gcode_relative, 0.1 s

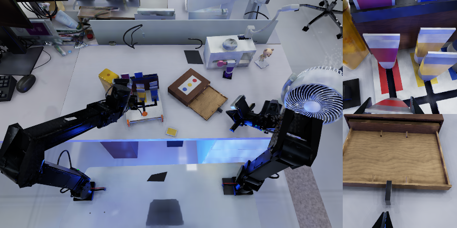R 309 -296 41, 60 60 -53, 70 -71 0, 0. L 354 149 99, 71 -6 -70, -6 -100 3, 35. Camera -121 -16 832, 48 -2 -88, -3 -100 1

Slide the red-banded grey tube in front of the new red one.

T2 G91 G1 X1.8 Y-0.2 Z0.3 A0.0 B0.0 C0.0 S24.2
